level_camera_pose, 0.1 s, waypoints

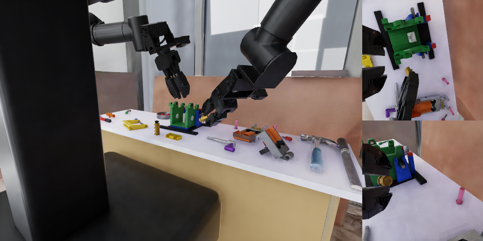R 100 167 709, -30 60 74, 22 80 -56, 19. L 0 81 720, 37 93 4, 62 -22 -75, 20. Camera 231, 0 25 97, 100 0 0
R525542427470560574522580444019 L500520430537593504562478425020

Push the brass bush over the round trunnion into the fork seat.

R527542430469557576506581442000 L500521430537593504562479424021
